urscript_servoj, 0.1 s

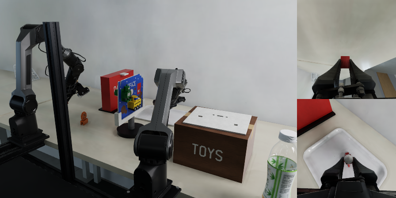R joints 19 147 -119 34 39 -54, 556 -25 43, 39 51 -77, 79 -62 -1, 27. L joints 4 104 -53 37 52 55, 285 419 77, -3 48 -88, -97 -21 -8, 24. Camera -507 -614 491, 79 52 -31, 55 -84 0
servoj([0.3364, 2.5723, -2.0752, 0.5953, 0.6749, -0.9442]) # right
rq_move(186) # right
servoj([0.0724, 1.8185, -0.9207, 0.6422, 0.9107, 0.9567]) # left
rq_move(195) # left

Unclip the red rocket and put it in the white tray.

servoj([0.3420, 2.5837, -2.0832, 0.6036, 0.6474, -0.9453]) # right
rq_move(215) # right
servoj([0.1215, 1.9050, -0.8928, 0.8300, 0.8708, 0.8690]) # left
rq_move(255) # left
